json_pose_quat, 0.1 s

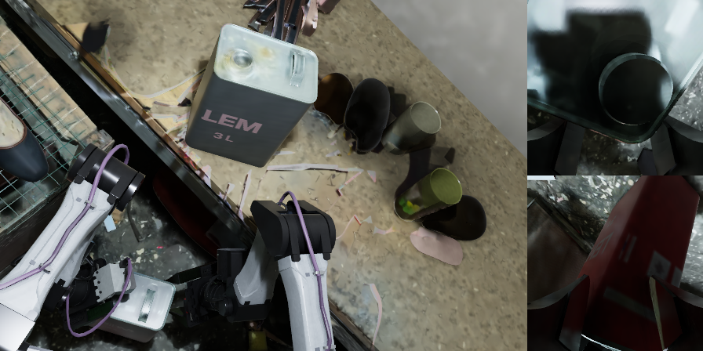R 249 -60 -321, 22 34 -92, -80 -48 -37, 61. L 184 101 -335, 15 -64 -76, -89 -41 17, 61. Camera -70 177 870, 47 -27 -84, 17 -90 39
{"right": {"position": [0.249, -0.060, -0.321], "rotation": [0.206, -0.859, 0.469, -0.013], "gripper": 0.061}, "left": {"position": [0.184, 0.101, -0.335], "rotation": [0.251, 0.805, -0.480, 0.243], "gripper": 0.061}}

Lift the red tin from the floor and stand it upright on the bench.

{"right": {"position": [0.238, -0.035, -0.309], "rotation": [0.245, -0.863, 0.442, 0.028], "gripper": 0.056}, "left": {"position": [0.206, 0.074, -0.314], "rotation": [0.277, 0.768, -0.494, 0.300], "gripper": 0.056}}
